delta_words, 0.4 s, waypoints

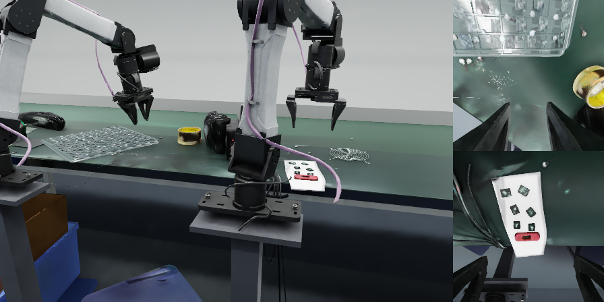R 222 201 816, -1 100 0, 97 1 -24, 89. L -273 232 1014, 12 99 11, 67 -16 73, 37. Camera 337, 0 32 95, 100 0 0

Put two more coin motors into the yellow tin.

R tipaway 0 open 1 L left 60 down 11 near 36 tipnear 3 cw 2 tipleft 5 open 6
